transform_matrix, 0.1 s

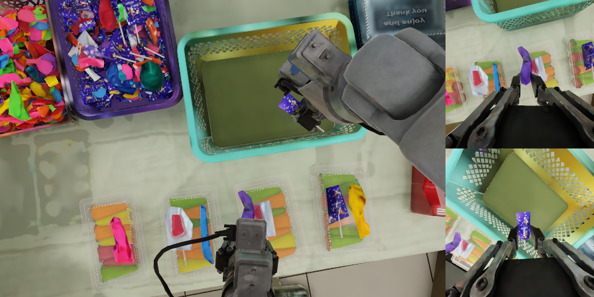R 601 -163 91, 10 12 -99, 66 -75 -3, 25. L 416 -33 81, 36 -10 -93, -24 -97 1, 20. Camera 506 -12 783, 7 -1 -100, -19 -98 0
right matrix: 0.747 0.657 0.099 0.601 0.647 -0.753 0.120 -0.163 0.153 -0.026 -0.988 0.091; gripper: 0.025
left matrix: 0.900 -0.242 0.364 0.416 -0.219 -0.970 -0.104 -0.033 0.378 0.014 -0.926 0.081; gripper: 0.020

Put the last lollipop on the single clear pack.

right matrix: 0.747 0.657 0.101 0.602 0.646 -0.753 0.123 -0.162 0.157 -0.027 -0.987 0.094; gripper: 0.000
left matrix: 0.912 -0.165 0.376 0.402 -0.144 -0.986 -0.081 -0.061 0.384 0.020 -0.923 0.081; gripper: 0.000
